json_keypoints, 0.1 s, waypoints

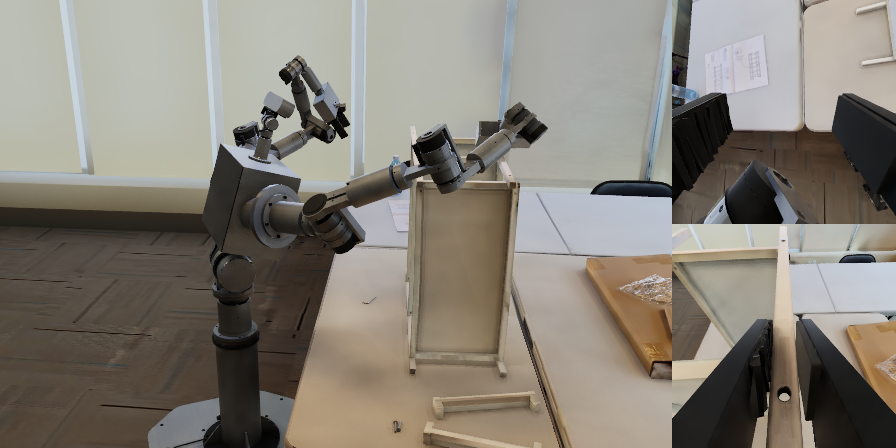R 741 -269 541, 39 77 -51, 89 -46 -1, 16. L 555 439 469, 56 0 -83, -43 -85 -29, 72. Base. Head 0 31. Camera -346 -1851 996, 33 88 -34, 93 -35 0
{"right": {"points": [693.6, -360.7, 602.4, 725.1, -260.6, 541.6, 756.8, -277.2, 541.2]}, "left": {"points": [488.2, 439.5, 568.7, 535.6, 400.3, 455.9, 575.3, 478.7, 482.7]}, "base": [0.0, 0.0, 0.000], "head": [-0.001, 0.533]}

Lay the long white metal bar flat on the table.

{"right": {"points": [671.5, -351.3, 642.7, 710.5, -254.3, 582.9, 728.2, -263.6, 582.7]}, "left": {"points": [488.2, 439.3, 568.8, 535.6, 400.1, 455.9, 575.3, 478.5, 482.8]}, "base": [-0.2, 0.1, -0.001], "head": [0.000, 0.534]}
